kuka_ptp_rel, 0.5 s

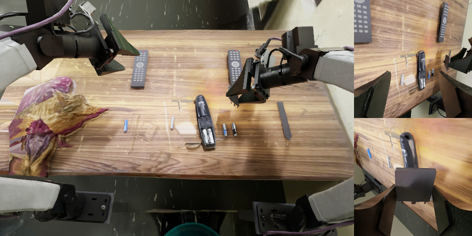R joints 6 102 67 -32 -40 20, 340 -154 89, 23 68 -70, 1 -72 -70, 53. L joints -6 87 69 -25 27 -38, 383 174 192, 60 -52 -61, 9 -71 69, 74. Camera 8 0 594, 44 5 -90, 6 -100 -2

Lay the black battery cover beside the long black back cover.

R: PTP_REL {A1 1.49, A2 -7.87, A3 -6.52, A4 -5.37, A5 25.63, A6 -7.31}
R: GRIP(12.2)
L: PTP_REL {A1 -2.71, A2 0.68, A3 13.00, A4 -22.11, A5 -20.08, A6 14.01}
